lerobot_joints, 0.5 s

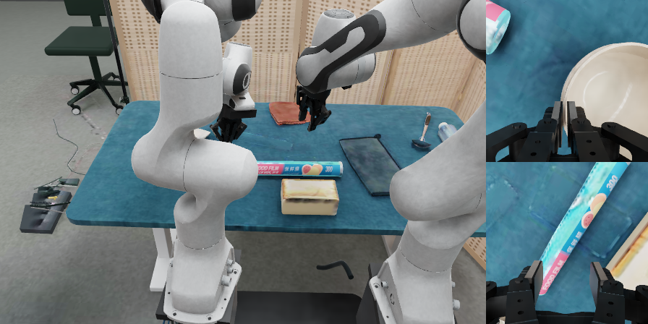R joints 23 -16 12 -151 6 146 40, 381 9 232, 17 11 -98, -80 -56 -20, 40. L joints -8 9 7 -142 9 140 92, 427 260 88, -18 12 -98, -55 81 21, 5. Camera -572 82 821, 78 9 -62, 12 -99 0
{"right_j1.pos": 22.8, "right_j2.pos": -16.3, "right_j3.pos": 12.2, "right_j4.pos": -150.6, "right_j5.pos": 6.0, "right_j6.pos": 146.3, "right_j7.pos": 39.9, "right_grip.pos": 47, "left_j1.pos": -7.8, "left_j2.pos": 8.5, "left_j3.pos": 6.9, "left_j4.pos": -142.2, "left_j5.pos": 9.0, "left_j6.pos": 139.6, "left_j7.pos": 91.5, "left_grip.pos": 5}

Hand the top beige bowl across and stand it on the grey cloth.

{"right_j1.pos": 22.8, "right_j2.pos": -16.3, "right_j3.pos": 12.2, "right_j4.pos": -150.6, "right_j5.pos": 6.0, "right_j6.pos": 146.3, "right_j7.pos": 39.9, "right_grip.pos": 47, "left_j1.pos": -7.8, "left_j2.pos": 8.1, "left_j3.pos": 7.2, "left_j4.pos": -143.3, "left_j5.pos": 9.8, "left_j6.pos": 141.6, "left_j7.pos": 91.0, "left_grip.pos": 0}
